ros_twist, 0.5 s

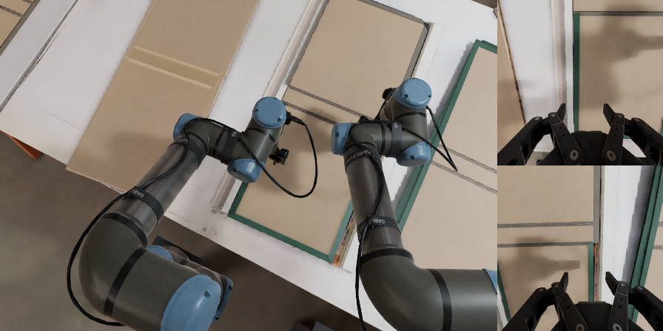R 617 -111 112, -1 -1 -100, 5 -100 1, 77. L 423 164 113, 0 0 -100, 5 -100 0, 78. Camera 70 28 1266, 26 13 -96, 46 -89 0

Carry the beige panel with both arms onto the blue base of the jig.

right_twist: {linear: {x: 0.001, y: 0.002, z: 0.006}, angular: {x: 0.02, y: 0.01, z: 0.00}}
right_gripper: {position: 0.088}
left_twist: {linear: {x: 0.000, y: 0.000, z: 0.007}, angular: {x: 0.00, y: -0.01, z: 0.00}}
left_gripper: {position: 0.088}
